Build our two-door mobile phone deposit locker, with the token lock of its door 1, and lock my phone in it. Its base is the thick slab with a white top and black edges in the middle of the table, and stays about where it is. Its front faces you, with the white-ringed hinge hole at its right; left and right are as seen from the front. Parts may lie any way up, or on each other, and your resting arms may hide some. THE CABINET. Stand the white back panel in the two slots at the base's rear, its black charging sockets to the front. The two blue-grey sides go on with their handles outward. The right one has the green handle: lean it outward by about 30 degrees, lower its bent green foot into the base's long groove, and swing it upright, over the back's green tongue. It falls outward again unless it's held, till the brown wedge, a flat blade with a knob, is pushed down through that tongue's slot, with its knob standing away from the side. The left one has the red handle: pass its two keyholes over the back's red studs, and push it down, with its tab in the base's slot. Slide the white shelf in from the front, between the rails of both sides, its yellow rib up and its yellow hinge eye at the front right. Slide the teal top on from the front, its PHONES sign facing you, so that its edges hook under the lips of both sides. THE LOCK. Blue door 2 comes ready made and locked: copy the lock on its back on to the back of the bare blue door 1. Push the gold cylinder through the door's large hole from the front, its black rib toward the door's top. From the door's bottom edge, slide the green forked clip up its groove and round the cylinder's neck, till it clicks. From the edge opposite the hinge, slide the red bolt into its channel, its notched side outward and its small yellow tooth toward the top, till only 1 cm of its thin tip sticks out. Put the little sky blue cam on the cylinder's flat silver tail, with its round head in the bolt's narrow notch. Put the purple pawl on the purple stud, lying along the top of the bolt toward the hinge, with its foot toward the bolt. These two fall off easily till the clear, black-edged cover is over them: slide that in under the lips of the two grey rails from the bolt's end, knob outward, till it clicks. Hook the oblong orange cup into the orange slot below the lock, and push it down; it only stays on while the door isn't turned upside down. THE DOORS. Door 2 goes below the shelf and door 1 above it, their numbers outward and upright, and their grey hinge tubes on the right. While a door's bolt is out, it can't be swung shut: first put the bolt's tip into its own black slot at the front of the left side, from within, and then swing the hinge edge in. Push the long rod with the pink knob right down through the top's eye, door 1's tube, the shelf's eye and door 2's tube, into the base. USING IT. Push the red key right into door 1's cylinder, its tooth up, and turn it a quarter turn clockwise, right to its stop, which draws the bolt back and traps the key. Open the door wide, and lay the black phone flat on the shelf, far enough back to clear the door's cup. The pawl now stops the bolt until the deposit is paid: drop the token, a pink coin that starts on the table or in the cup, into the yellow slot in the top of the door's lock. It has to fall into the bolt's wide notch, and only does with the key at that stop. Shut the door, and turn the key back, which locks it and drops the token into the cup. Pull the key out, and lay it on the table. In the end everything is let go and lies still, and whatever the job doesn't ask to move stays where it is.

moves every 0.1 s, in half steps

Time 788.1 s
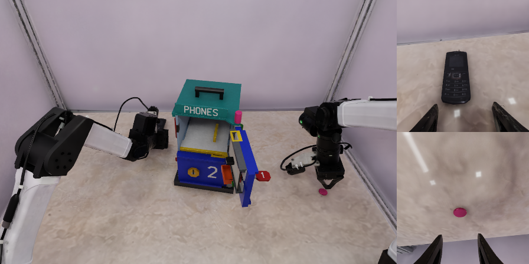C541 R596653372525597498514498599045 L458659433508551586600499491070

L482508513
L480504509
L480504509
L480504509
L481506507
L483506506
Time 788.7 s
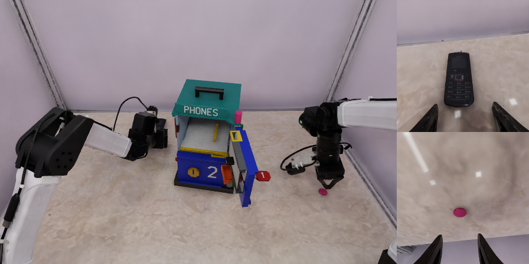C541 R596653372525597498514498599045 L457659434508550586600499492070

L488506503
L498504501
L504504498
L505502497
L505502497
L504500498
L504500498
L504500498
L504500498
hold
L502506508
L501514515
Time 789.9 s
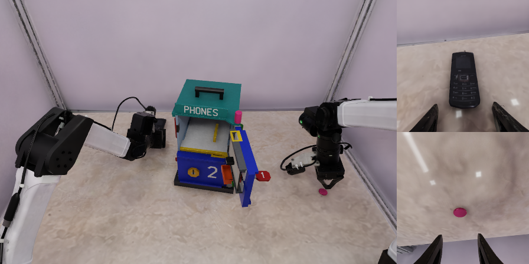C541 R596653372525597498514498599045 L455660435507550586600500492070

L501514517
L500514518
L498508519
L497504521
L494504520
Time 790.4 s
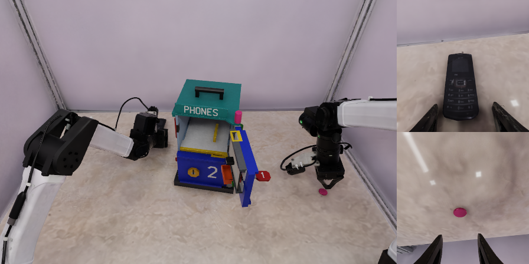C541 R596653372525597498514498599045 L457662438507550586600500492070

L491510519
L491514518
L491512513
L490512507
L490510502495500503500
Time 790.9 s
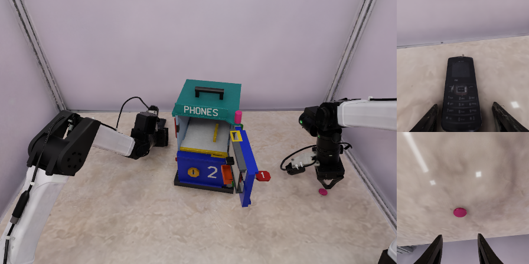C541 R596653372525597498514498599045 L457663441507549587600499492070

L492508502
L492508502
L491508500495500503500
L491510500
L493508499
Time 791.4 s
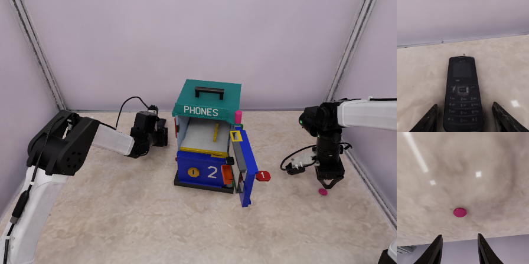C541 R596653372525597498514498599045 L456663441507550586600500492070

L497506499
hold
hold
hold
hold
hold
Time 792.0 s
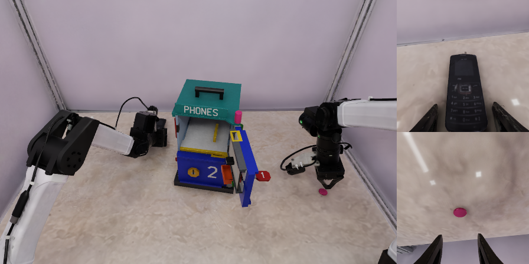C541 R596653372525597498514498599045 L456664441507551586600500492070

L502498499502500499460
L502498499500500500460
L502498499502500499460
L500498500500500500460
L500498500500500500460
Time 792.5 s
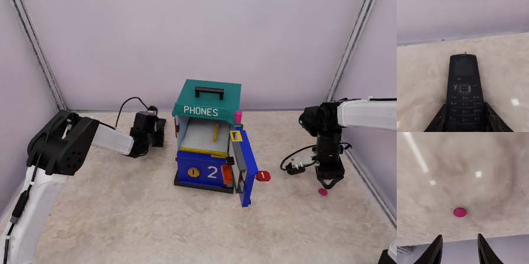C541 R596653372525597498514498599045 L456664441507551586600500492047

L502498499500500500460
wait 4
L500472500
L499444498
L500416471498502501490
L499392441
L498384419497502499490
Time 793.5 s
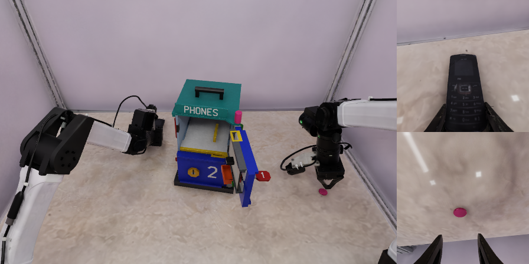C541 R596653372525597498514498599045 L454660437506555583600502491047

L500388410499504498490
L506404409
L504440428
L499460423496500500490
L496462420
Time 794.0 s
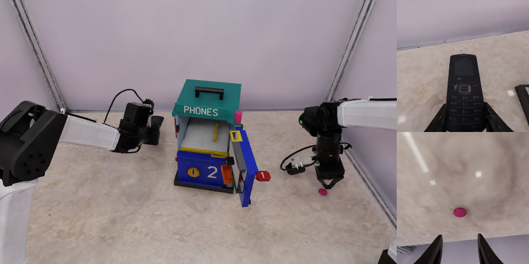C541 R596653372525597498514498599045 L455648423510557582599502487047

L491456405495496498490
L493448424
L496442427501496497490
L493448424
L488464404496496500490
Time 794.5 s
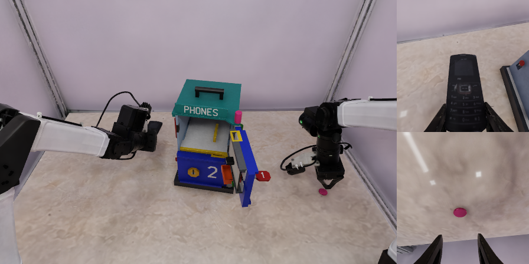C541 R596653372525597498514498599045 L456642409511560580599502485047

L489472419496496500490
L491468420497494499490
L490470418498494501490
L489478401495494503490
L489480419496494502490
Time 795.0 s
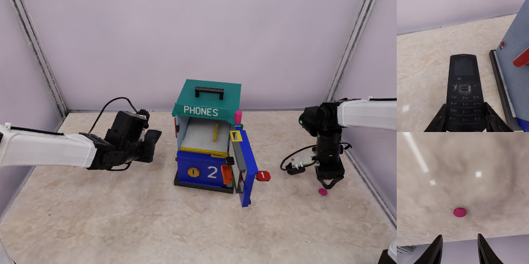C541 R596653372525597498514498599045 L457638393513563577598502483047

L489476421498494501490
L486478418497492504490
L487484402494492505490
L487484420495492504490
L488480422497492504490
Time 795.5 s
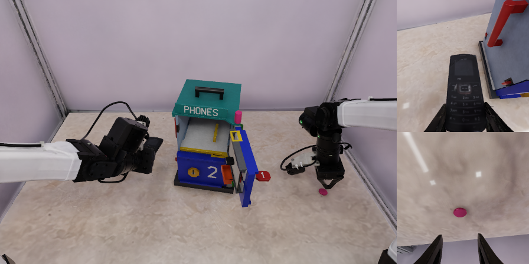C541 R596653372525597498514498599045 L460632379514564576598501480047

L485484421498490505490
L490484408497492508490
L489486424499492507490
L492478431501490506490
L494474435503488507490
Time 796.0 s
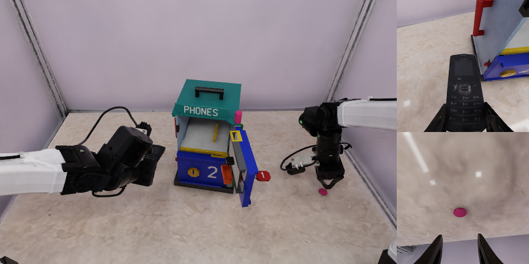C541 R596653372525597498514498599045 L463629366514566574598503479047

L504464428505490506490
L505456445508490503490
L514442460513488499490
L523440469516484497490
L538440462518486496490
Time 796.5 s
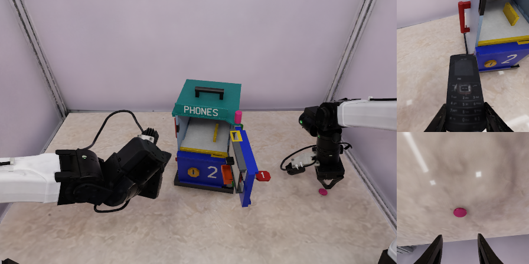C541 R596653372525597498514498599045 L470622354515564575597504477047

L532456469514488498490
L533478480515486499490
L538490491517482499490
L556492492520484495490
L549490492518486496490
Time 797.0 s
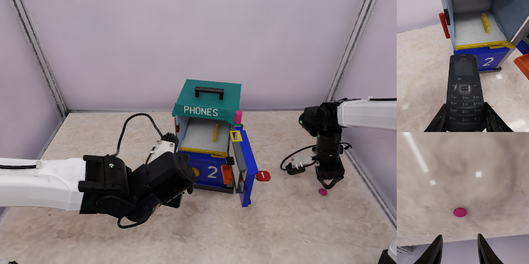C541 R596653372525597498514498599045 L483621349516560578597504478047

L539492504516486492490
L530492517517484490490
L530494521517486490490
L531498519517488490490
L522490514515490491490
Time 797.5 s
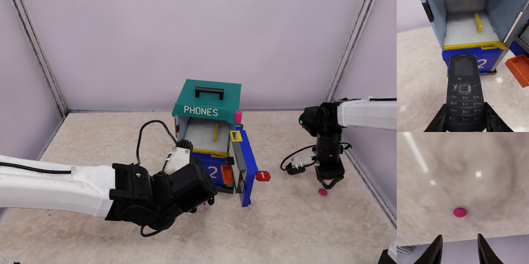C541 R596653372525597498514498599045 L490624350514557581598503481047

L513482518514490491490
L506478522512490492490
L501480526513490494490
L498486529511490495490
L495490531510490498490
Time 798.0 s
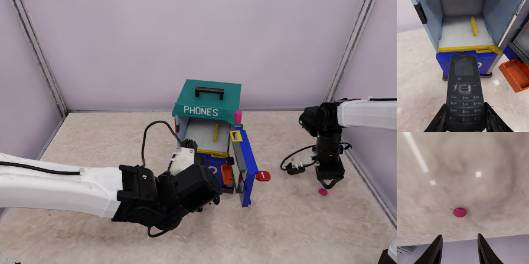C541 R596653372525597498514498599045 L493624351516555582598500481047

L492492535511490499490
L492492530511492499490
L493488523509494500490
L492488517509494500490
L490490516507494501490
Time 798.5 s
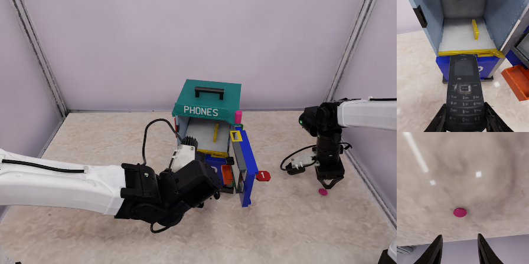C541 R596653372525597498514498599045 L493624353515554583598499482047

L489492514507492501490
L489492514507492501490
L490492511507492501490
L492492511507494501490
L494494507504496500490
